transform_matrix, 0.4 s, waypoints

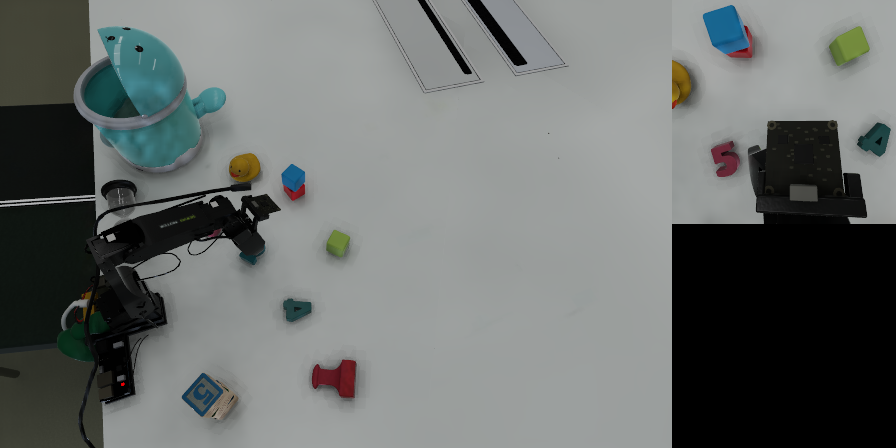R 142 46 44, 18 5 -98, 32 -95 1, 36. Camera 148 -200 523, 21 43 -88, 94 -34 6
matrix: 0.930 0.317 0.185 0.142 0.313 -0.948 0.051 0.046 0.191 0.010 -0.981 0.044; gripper: 0.036

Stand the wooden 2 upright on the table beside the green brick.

matrix: 0.923 0.319 -0.216 0.153 0.313 -0.948 -0.059 0.051 -0.223 -0.013 -0.975 0.039
